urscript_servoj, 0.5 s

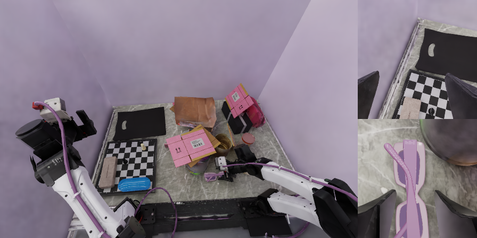R joints 24 67 21 -15 -43 -56, 165 -128 32, 5 78 -63, 100 -1 8, 51. L joints 43 59 79 -37 24 7, 269 460 386, 93 28 -26, 29 -96 0, 88. Camera -82 72 826, 63 -1 -78, -5 -100 -3
servoj([0.4233, 1.1646, 0.3717, -0.2553, -0.7571, -0.9699]) # right
rq_move(109) # right
servoj([0.7432, 1.0292, 1.3779, -0.6478, 0.4255, 0.1258]) # left
rq_move(1) # left

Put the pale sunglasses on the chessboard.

servoj([0.4390, 1.1862, 0.3307, -0.1706, -0.7296, -0.9240]) # right
